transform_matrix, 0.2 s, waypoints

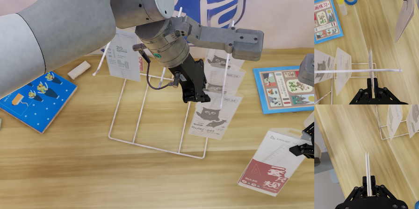R 331 -200 278, -9 53 -84, 92 -27 -27, 7. L 434 -38 255, -14 -47 -87, -99 13 8, 4. Camera 139 42 884, 40 2 -92, 4 -100 0
right matrix: 0.372 0.924 -0.092 0.331 0.804 -0.271 0.529 -0.200 0.464 -0.270 -0.844 0.278; gripper: 0.007
left matrix: -0.076 -0.987 -0.139 0.434 -0.871 0.133 -0.473 -0.038 0.486 0.085 -0.870 0.255; gripper: 0.004

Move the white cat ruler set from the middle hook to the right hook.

right gripper: 0.000
left matrix: -0.093 -0.987 -0.127 0.443 -0.870 0.143 -0.472 -0.040 0.484 0.067 -0.872 0.254; gripper: 0.000
